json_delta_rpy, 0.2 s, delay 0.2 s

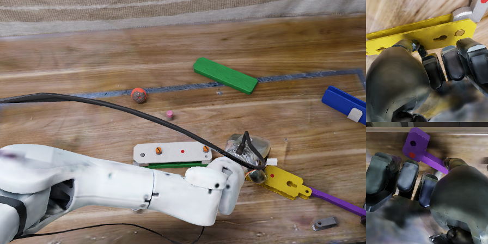R 317 -418 12, 19 19 -96, -76 65 -2, 11, tips -6 -149 240, -7 -167 241, 5 -144 145, 30 -140 147, 46 -147 132. L 454 -221 25, -4 -26 -96, 98 -20 2, 0, tips -39 160 225, -40 168 225, -22 150 141, 1 149 140, 15 160 128. Camera 29 42 881, 57 -9 -82, -15 -99 0

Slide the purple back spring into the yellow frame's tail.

{"right": {"position": {"x": 8.7, "y": 12.0, "z": 0.4}, "grip": 0.00}}
